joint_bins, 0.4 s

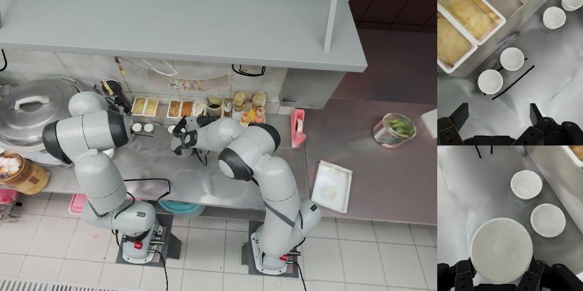R joints 41 36 6 -116 36 173 -54, 483 171 34, 18 36 -91, 89 -45 0, 65. L joints -2 16 26 -131 -42 145 102, 519 486 102, 20 -22 -95, -72 -69 0, 88. Camera -151 -48 1221, 47 2 -88, 7 -100 2

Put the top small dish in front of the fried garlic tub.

127 128 129 128 126 128 130 70 128 128 128 128 128 128 128 255
